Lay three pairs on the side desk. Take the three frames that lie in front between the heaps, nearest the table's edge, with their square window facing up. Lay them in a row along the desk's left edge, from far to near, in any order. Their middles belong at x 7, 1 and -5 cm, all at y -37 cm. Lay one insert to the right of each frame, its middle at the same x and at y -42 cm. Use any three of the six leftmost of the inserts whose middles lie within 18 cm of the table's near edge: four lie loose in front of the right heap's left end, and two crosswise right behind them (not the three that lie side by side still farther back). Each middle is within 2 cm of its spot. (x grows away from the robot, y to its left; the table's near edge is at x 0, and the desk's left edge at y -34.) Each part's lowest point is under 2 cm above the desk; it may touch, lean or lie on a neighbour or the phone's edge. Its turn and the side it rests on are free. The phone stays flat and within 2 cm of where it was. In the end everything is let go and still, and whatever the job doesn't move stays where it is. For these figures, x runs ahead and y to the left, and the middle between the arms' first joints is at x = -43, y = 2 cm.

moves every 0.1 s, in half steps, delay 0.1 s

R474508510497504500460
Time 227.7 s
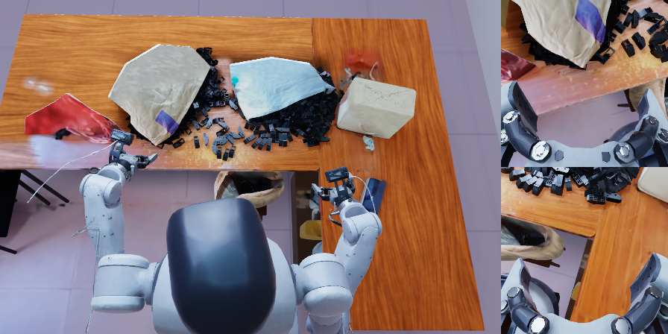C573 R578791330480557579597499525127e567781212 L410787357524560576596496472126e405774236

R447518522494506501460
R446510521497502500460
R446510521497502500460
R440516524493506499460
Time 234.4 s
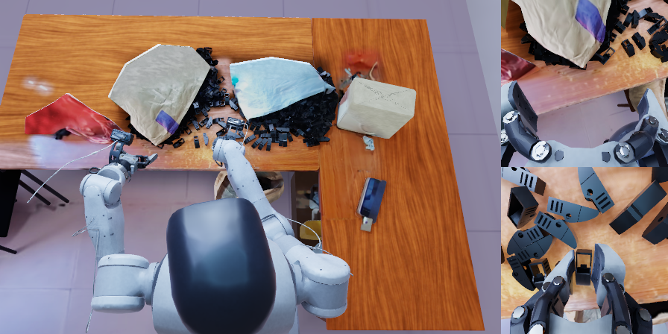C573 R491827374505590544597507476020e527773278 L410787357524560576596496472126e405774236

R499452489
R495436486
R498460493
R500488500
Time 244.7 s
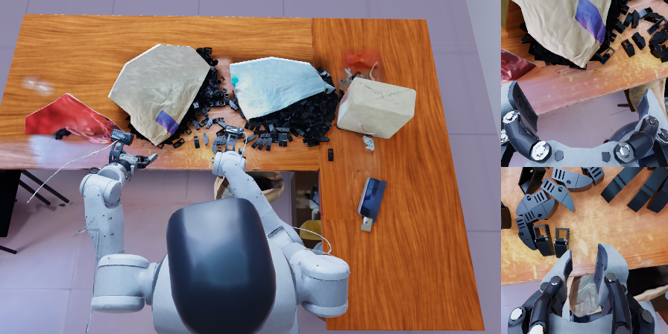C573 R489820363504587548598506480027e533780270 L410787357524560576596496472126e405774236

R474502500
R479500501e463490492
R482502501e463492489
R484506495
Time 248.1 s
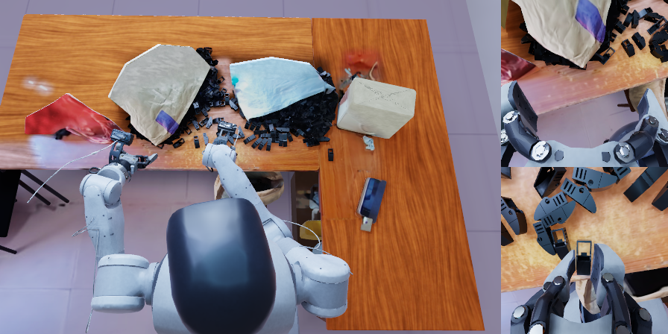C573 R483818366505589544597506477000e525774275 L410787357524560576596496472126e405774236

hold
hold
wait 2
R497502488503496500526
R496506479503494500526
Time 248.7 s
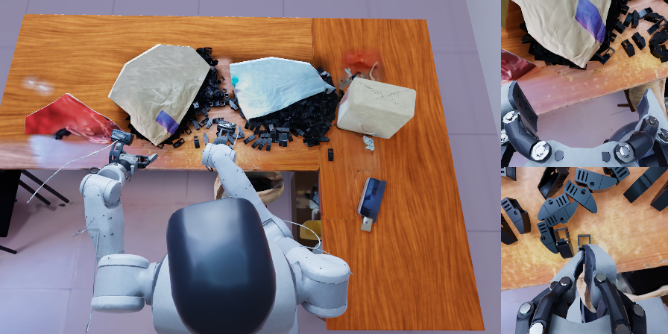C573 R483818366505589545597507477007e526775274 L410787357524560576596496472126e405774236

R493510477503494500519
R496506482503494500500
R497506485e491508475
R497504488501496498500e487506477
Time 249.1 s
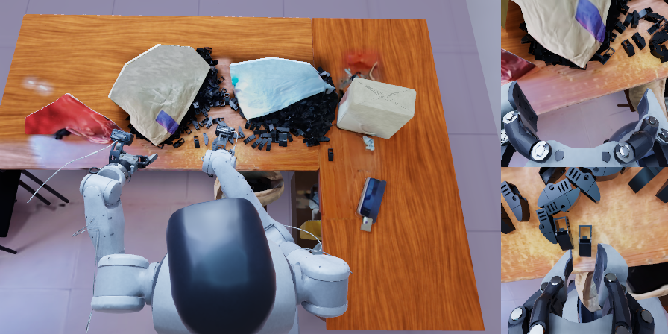C573 R483819362503588547598506481026e527777270 L410787357524560576596496472126e405774236

R494506485
R497504488502498501500
R497504490503496500500
R497504490
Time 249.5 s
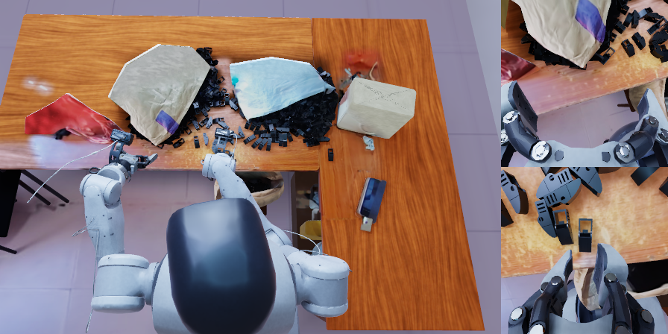C573 R482820360502588548598507483026e526778267 L410787357524560576596496472126e405774236

R498502493
hold
hold
hold
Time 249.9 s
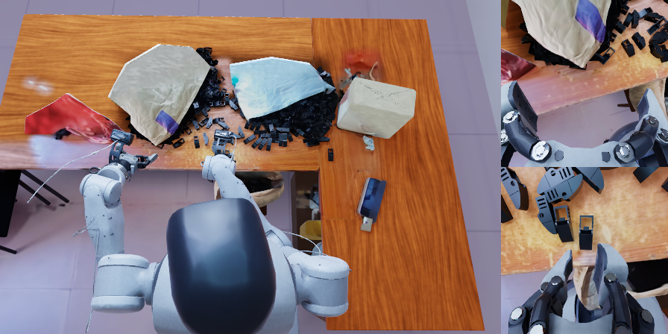C573 R482820359502588548598506484026e526778268 L410787357524560576596496472126e405774236

hold
R504516524496500499500
R509530547492500501500
R510526539
R506518518
R500518503
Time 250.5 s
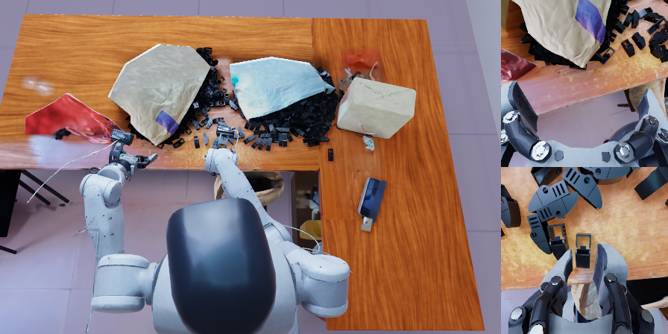C573 R483826365502590545598506484026e525776272 L410787357524560576596496472126e405774236

R503516502
R503514500
R504512498
R503506500500500500474e513502505
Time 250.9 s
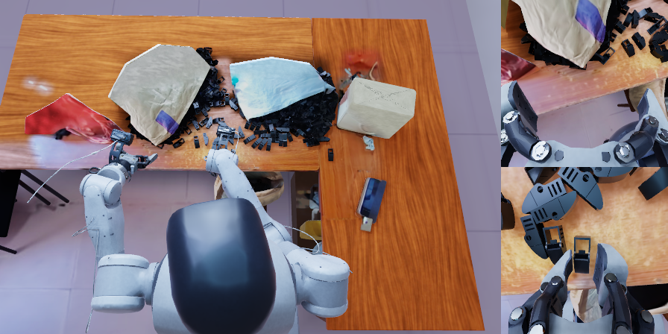C573 R483828365502589545598506484026e526776272 L410787357524560576596496472126e405774236

R502504501500500500474e514502508
R502498501500500500481
R502498501500500500481
R500486497500500500481
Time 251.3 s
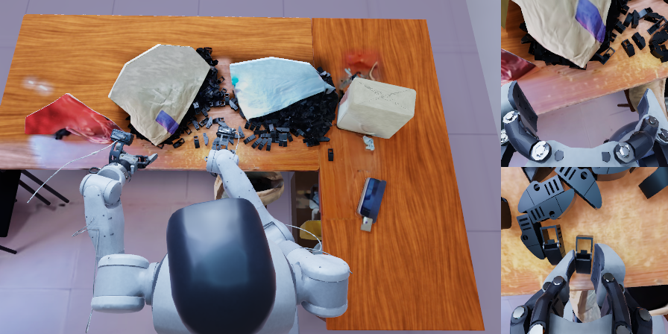C573 R484828365502590544598506484020e527777272 L410787357524560576596496472126e405774236

R498472493
R497450490
R497438485
R495458493
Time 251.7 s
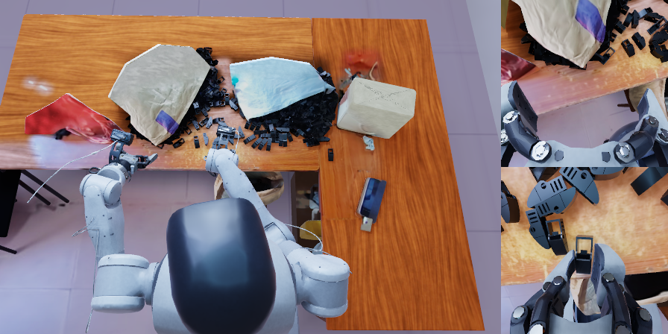C573 R484820363502590544598506483020e528777272 L410787357524560576596496472126e405774236

R497484500
hold
hold
hold
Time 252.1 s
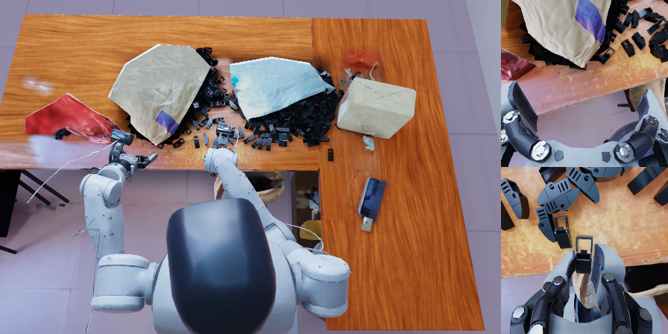C573 R483818363502590544598506484020e529778272 L410787357524560576596496472126e405774236

hold
R530500501503500500490
R560500498506500499490
R556504496506500499490
R554502496506498499490
R564500496506498499490e523520464
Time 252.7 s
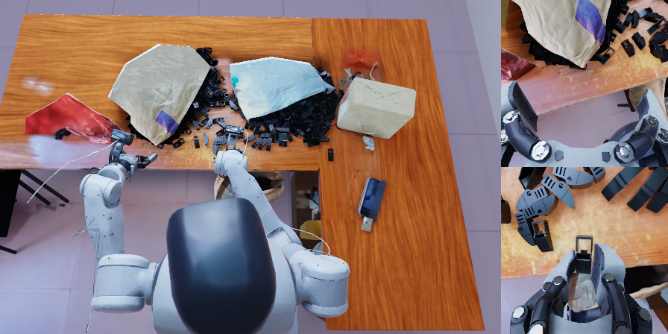C573 R494818362502588548599506485020e535781268 L410787357524560576596496472126e405774236

R575500498506498499490e524520460
R554502496
R555502497504500501490
R564502496
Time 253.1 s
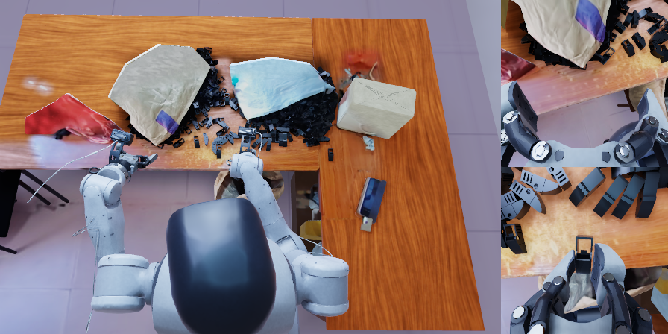C573 R506817362501586551599506487020e541784263 L410787357524560576596496472126e405774236

R576504496506498499490
R555500497
R556500496e517506478
R564500496502498501490e520506478
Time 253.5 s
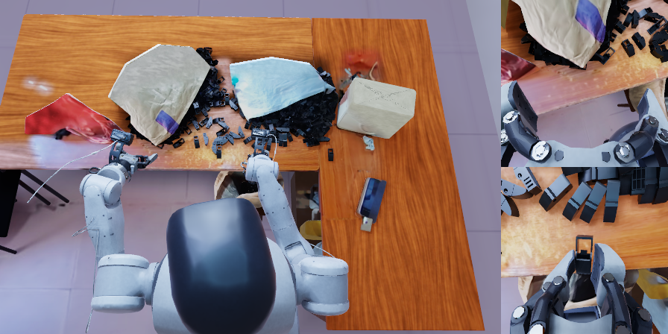C573 R519817361501584554599506489020e548787258 L410787357524560576596496472126e405774236

R576504496503498500490
R557502499
R557500499500498500490
R565500498
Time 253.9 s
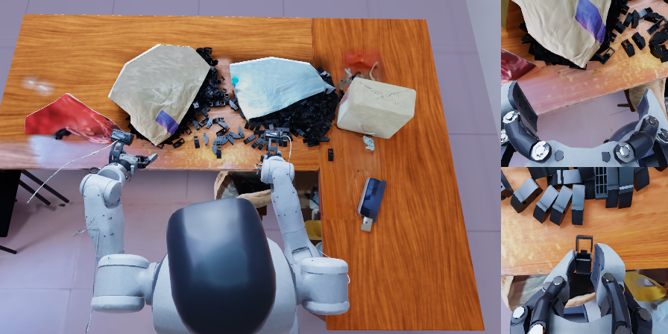C573 R531818361499584555599507492020e553787255 L410787357524560576596496472126e405774236

R581502497501498498490
R555502497
R558500497
R564500496499498502490
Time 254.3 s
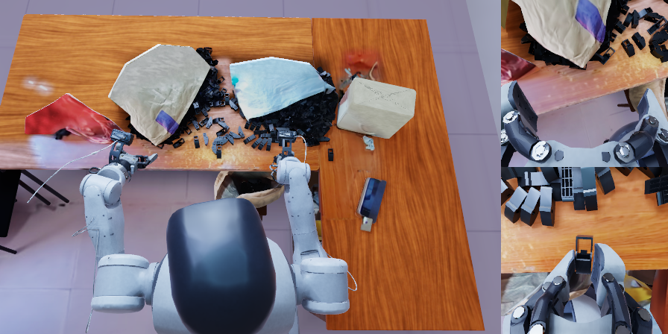C573 R543818360498584555600506494020e560787253 L410787357524560576596496472126e405774236

R578500498497498500490
R558500497
R558500497497498500490
R565504495e550490498
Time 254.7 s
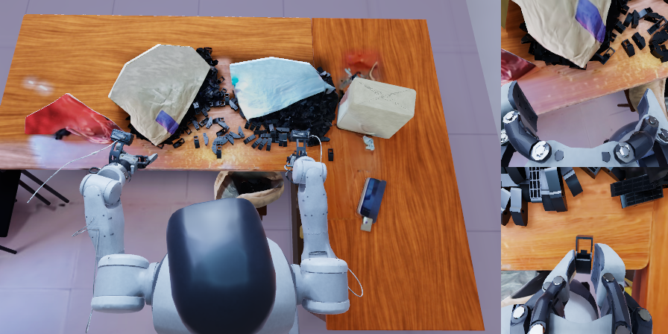C573 R555817360496584553600507496020e567786252 L410787357524560576596496472126e405774236

R581502497496498499490e558486500
R560502498
R558500497496500499490
R565500495494498501490
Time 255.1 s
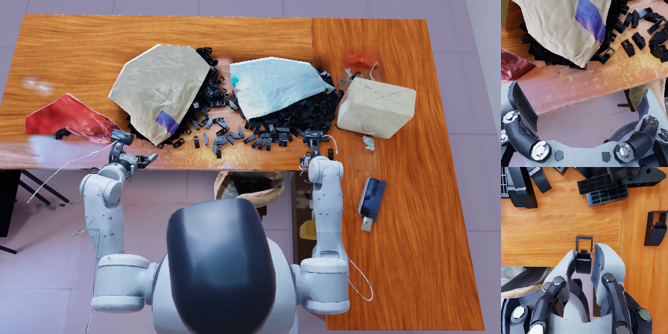C573 R568818359495586551600507498020e576784252 L410787357524560576596496472126e405774236

R579498496496498499490e557478502
R558498497e554478499
R558500487496498499490
R560504476492498501490
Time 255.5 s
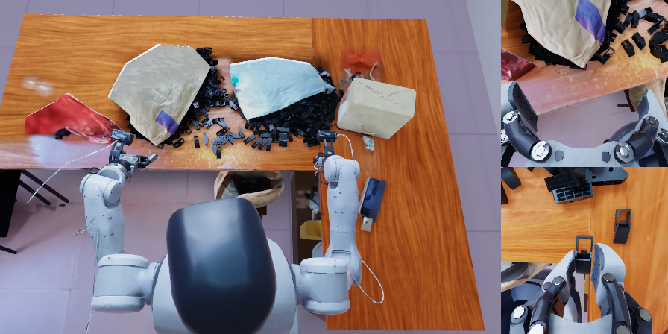C573 R580817358494587548600507501020e585780252 L410787357524560576596496472126e405774236

R568504475493500499490
R550504481e549474485
R528520487e544476483
R516534490497500498490
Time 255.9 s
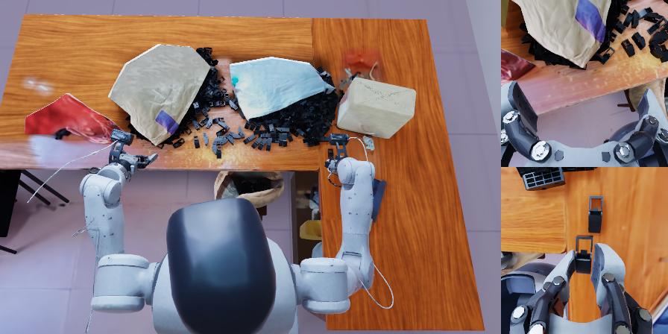C573 R591818354494589546600506500020e591777250 L410787357524560576596496472126e405774236

R503538490
R505528494
R502524494e516490492
R501520496e521486493
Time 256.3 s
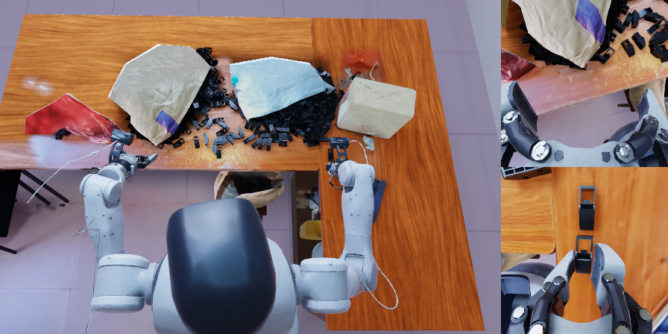C573 R591824353494589545600507500020e593776248 L410787357524560576596496472126e405774236

R504518495
R501514496
R501514496
R502514497
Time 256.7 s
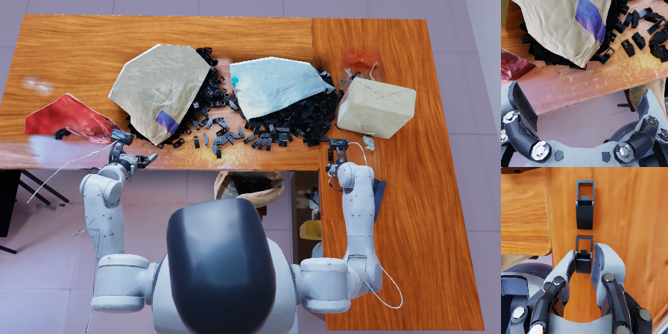C573 R592827352494589545600506500020e595774247 L410787357524560576596496472126e405774236

R500512497e513490500
R500508497500498500514e516488500
R504504498498498499507
R501504498499500502505
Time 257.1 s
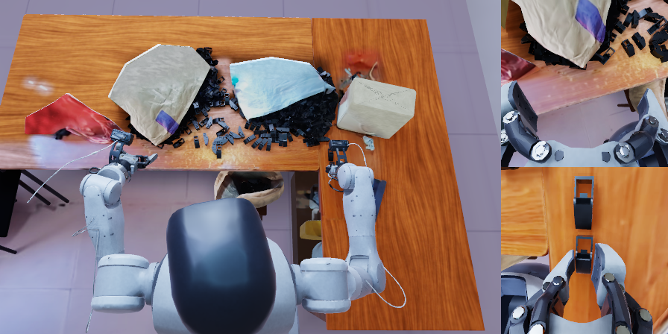C573 R592828352494589544600506501028e597773247 L410787357524560576596496472126e405774236

hold
hold
hold
R500480500
R500458500
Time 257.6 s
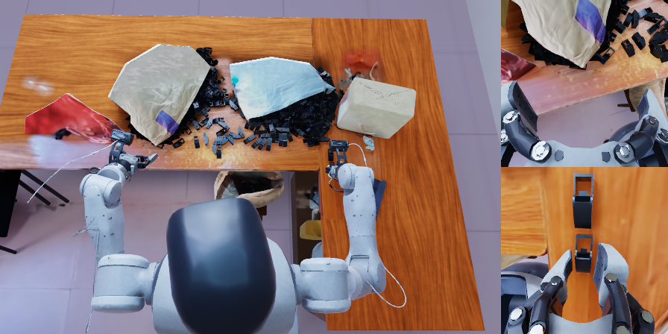C573 R592827352493590544600507501027e597773247 L410787357524560576596496472126e405774236

R492448504
R481448505
R455468508e512488507
R436488511504500498500e507494508
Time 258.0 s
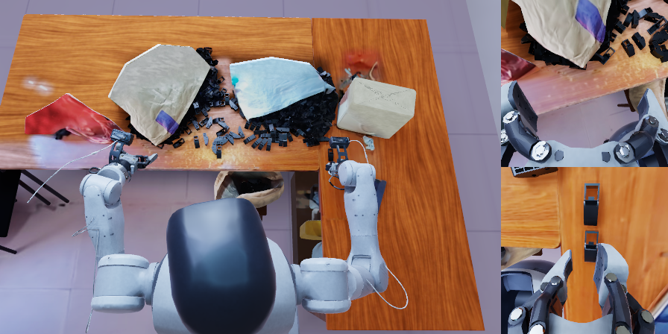C573 R588818353494589544600507499027e598772248 L410787357524560576596496472126e405774236

R425500505
R422500505504498501500
R421498507
R421498507504498501500
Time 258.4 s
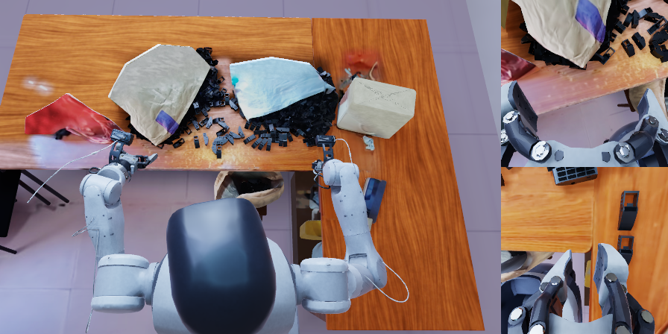C573 R574819354495588546600506500027e597773250 L410787357524560576596496472126e405774236

R448498505e500498513
R448500505e502496517
R441498507504500498500
R421498507
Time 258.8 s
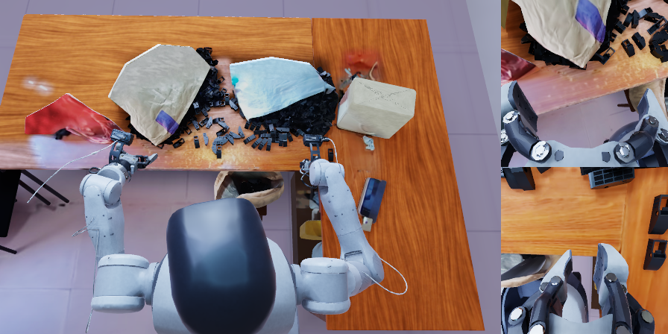C573 R562818355495587548600506500027e594774253 L410787357524560576596496472126e405774236

R446498504
R448498505
R437498506503502500500e485504526
R419500506e481504531
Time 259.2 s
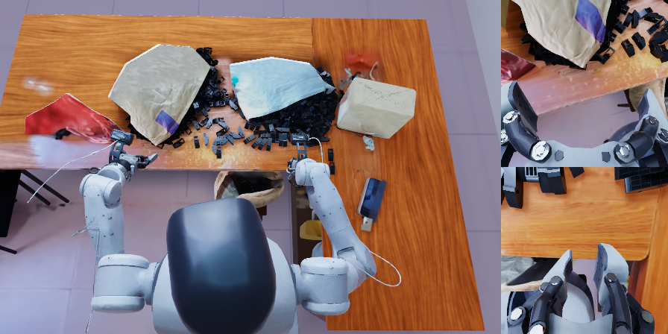C573 R550819356495587549600506499027e590777256 L410787357524560576596496472126e405774236

R448498505
R448498505
R439500506
R422500505
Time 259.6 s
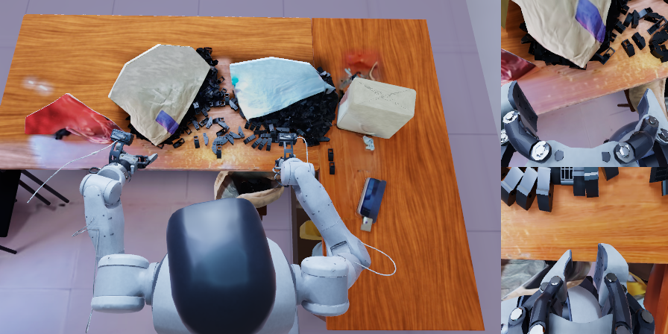C573 R538818357495587550600506499027e585778261 L410787357524560576596496472126e405774236

R451500505
R449500503
R439500506
R421500504502498501500
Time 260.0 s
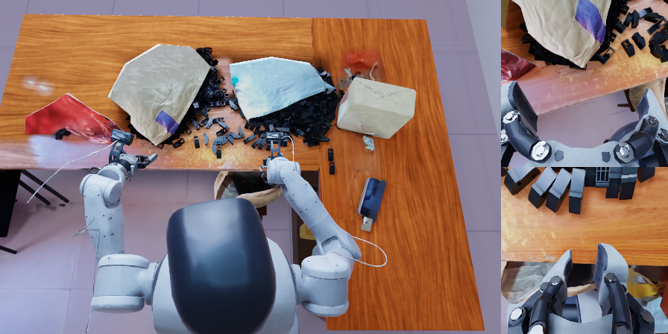C573 R527818358495587550600506499027e578779266 L410787357524560576596496472126e405774236

R449500503
R449500503
R440500509
R422502505
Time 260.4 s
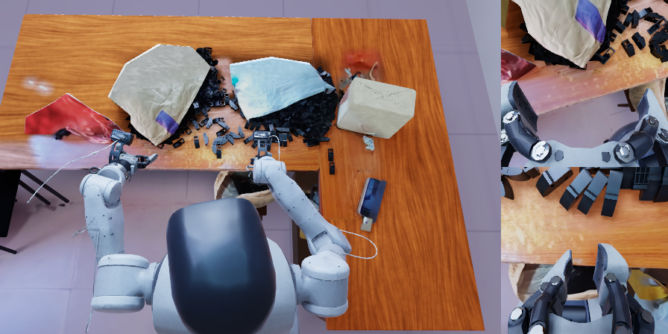C573 R515818359495586551600506500027e571780270 L410787357524560576596496472126e405774236

R452502503
R452502503497500500500
R439502506e435504512
R422500505e421504510
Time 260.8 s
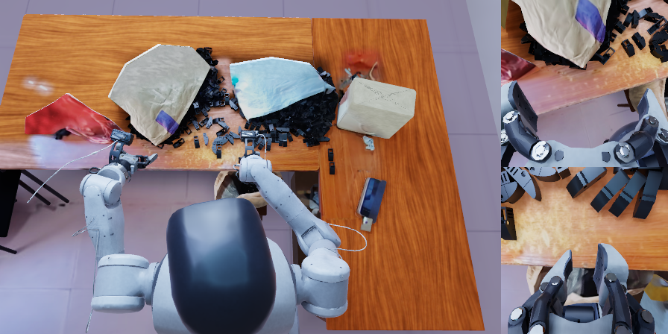C573 R503819360495586550600506499027e562780273 L410787357524560576596496472126e405774236

R449504501
R453506501
R441504507498502499500
R429502506e425492505
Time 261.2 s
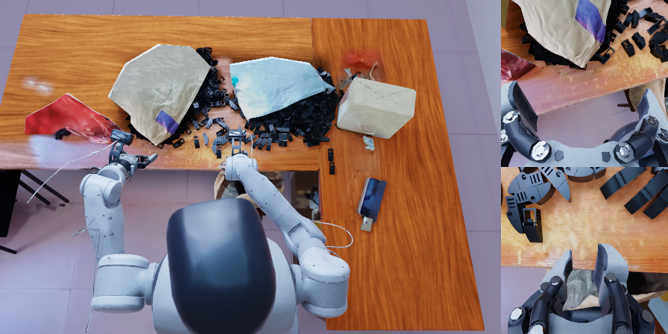C573 R491820360495587549600507499027e550780275 L410787357524560576596496472126e405774236

R452500506e437496496
R460504499496500502500
R468506503
R469500504
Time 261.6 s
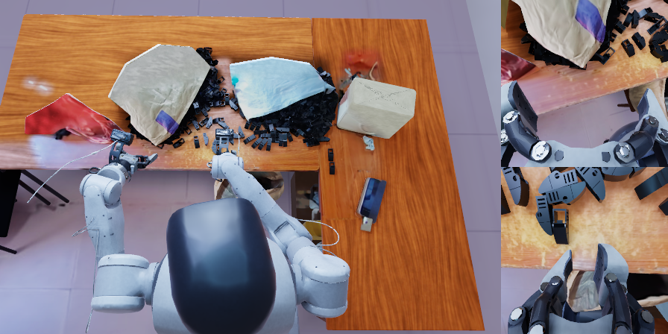C573 R482820361495588548600506499027e540779275 L410787357524560576596496472126e405774236

R475500503e463496492
R479500504e463496489
R481506498
R488504499
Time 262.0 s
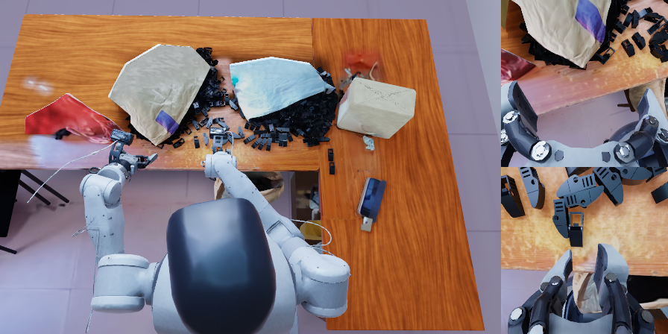C573 R478820362495588548600506499027e535778275 L410787357524560576596496472126e405774236

R490502500
R489500501
R488500503
R488498503
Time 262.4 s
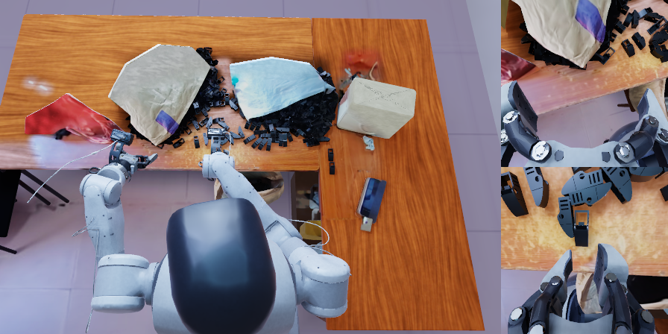C573 R476821362495588548600506499027e533777275 L410787357524560576596496472126e405774236

R493498502
Re490498497
Re491498495
hold
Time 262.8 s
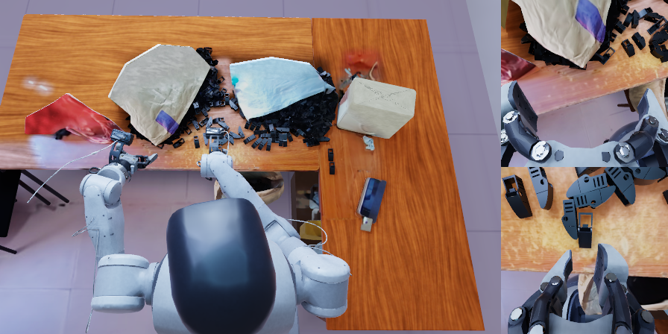C573 R475820362495588548600506499027e531777275 L410787357524560576596496472126e405774236

hold
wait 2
R500514503494498501500
R502528507490498500500
R504528511
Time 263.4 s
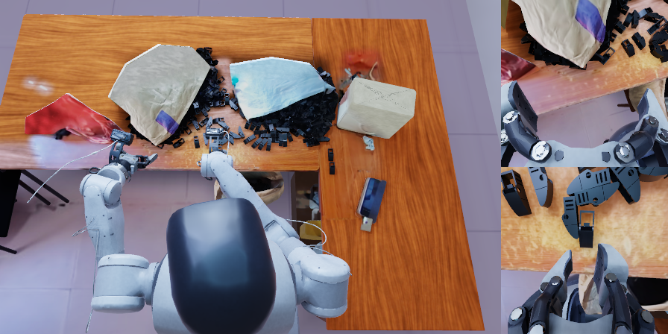C573 R475824362494589545600506500027e531776275 L410787357524560576596496472126e405774236

R501522508
R502518504
R504516501
R506514499
